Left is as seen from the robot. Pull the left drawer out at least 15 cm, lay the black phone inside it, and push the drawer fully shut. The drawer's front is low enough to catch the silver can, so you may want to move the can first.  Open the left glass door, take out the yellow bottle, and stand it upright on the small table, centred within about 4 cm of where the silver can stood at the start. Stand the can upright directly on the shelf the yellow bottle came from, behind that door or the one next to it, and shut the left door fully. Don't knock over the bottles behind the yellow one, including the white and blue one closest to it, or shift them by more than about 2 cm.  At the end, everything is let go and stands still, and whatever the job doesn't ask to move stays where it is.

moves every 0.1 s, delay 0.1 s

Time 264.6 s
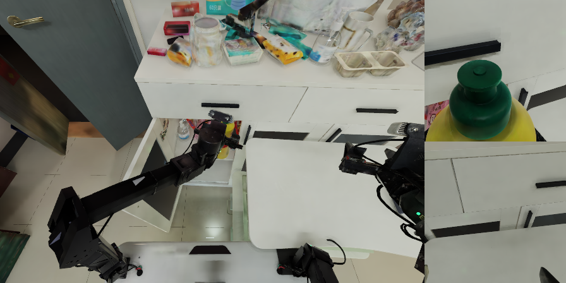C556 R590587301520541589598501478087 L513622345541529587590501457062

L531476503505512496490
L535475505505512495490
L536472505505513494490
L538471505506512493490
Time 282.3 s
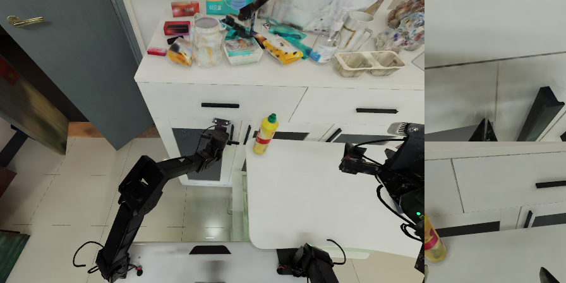C556 R590587301520541589598501478087 L511662371523536590597501475000

L496493508503498498500
L496492508503498498500
L496492508503498498500
L496492508503498498500
L496492508503498498500
L496492508503498498500
L496492508503498498500
L495492508503498498500
L495492508503498498500
L495492508503498498500
L496492508503498498500
L489485496503500498540
L483479484503501498540
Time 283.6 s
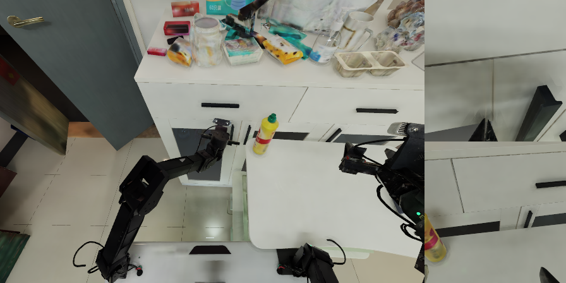C556 R590587301520541589598501478087 L511662371523537590597502475000

L482472475503503498540
L489469471504505497540
L491473469503506498540
L495483480502504499529
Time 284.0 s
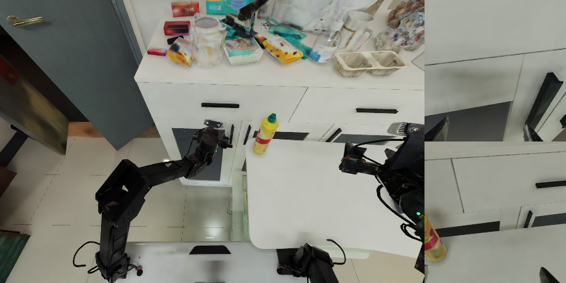C556 R590587301520541589598501478087 L503655362525535590596501473066

L495483481502504499513
L492483477502504499500
L493481477502504498500
L497485486502503498500
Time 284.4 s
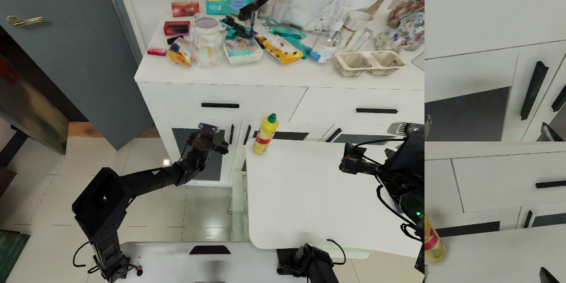C556 R590587301520541589598501478087 L499651355529534589595501469087

L498489488501503499500
L497490487501503500500
L497490487501503500500
L498492489
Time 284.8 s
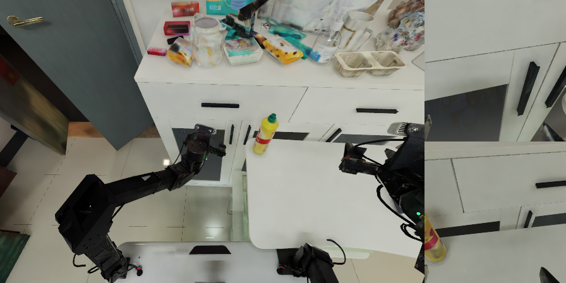C556 R590587301520541589598501478087 L497646350532532589594500466087

L499494490
L499495490500502500500
L499495491
L499495491
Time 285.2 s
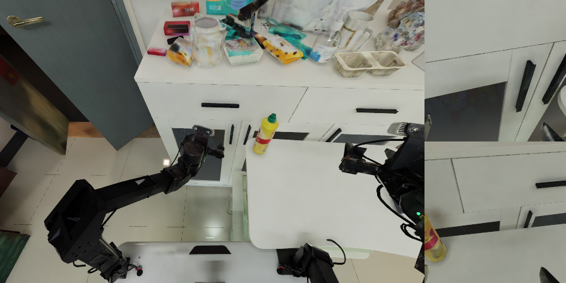C556 R590587301520541589598501478087 L496644347533532589594500465087

L499495492501502500500
L500496494
L501496496
L502496497
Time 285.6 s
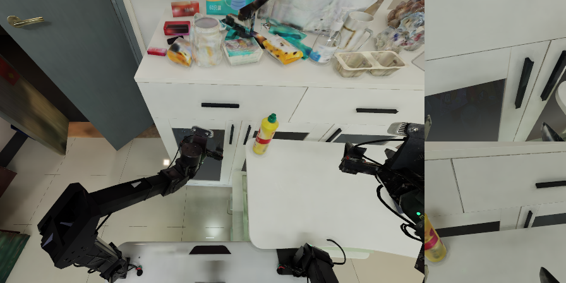C556 R590587301520541589598501478087 L495643345534532588593501464087

L502497498
L502497498
L502497498
L502497498
L502497498
L502497498
L502497498
L501498498
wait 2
